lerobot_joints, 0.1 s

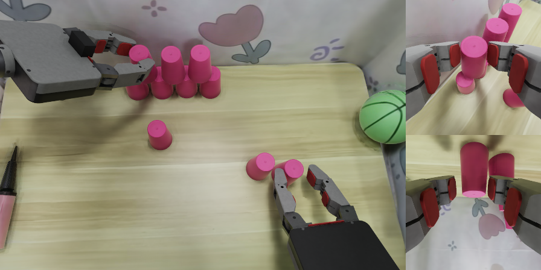R joints -144 100 -142 110 -93 -43 63, 376 -224 73, 80 6 -59, -7 100 1, 61. L joints -123 -96 115 -75 -29 63 25, 629 116 160, 46 -58 -68, -79 -62 0, 44. Camera 274 4 707, 30 -4 -95, -3 -100 3
{"right_j1.pos": -143.7, "right_j2.pos": 100.3, "right_j3.pos": -141.9, "right_j4.pos": 109.7, "right_j5.pos": -93.1, "right_j6.pos": -43.2, "right_j7.pos": 63.0, "right_grip.pos": 58, "left_j1.pos": -122.8, "left_j2.pos": -96.2, "left_j3.pos": 115.4, "left_j4.pos": -74.6, "left_j5.pos": -29.3, "left_j6.pos": 63.4, "left_j7.pos": 24.8, "left_grip.pos": 41}

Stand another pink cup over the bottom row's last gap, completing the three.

{"right_j1.pos": -141.7, "right_j2.pos": 99.3, "right_j3.pos": -140.6, "right_j4.pos": 107.2, "right_j5.pos": -93.6, "right_j6.pos": -42.9, "right_j7.pos": 66.5, "right_grip.pos": 41, "left_j1.pos": -122.8, "left_j2.pos": -96.2, "left_j3.pos": 115.5, "left_j4.pos": -74.3, "left_j5.pos": -29.3, "left_j6.pos": 63.2, "left_j7.pos": 24.9, "left_grip.pos": 56}
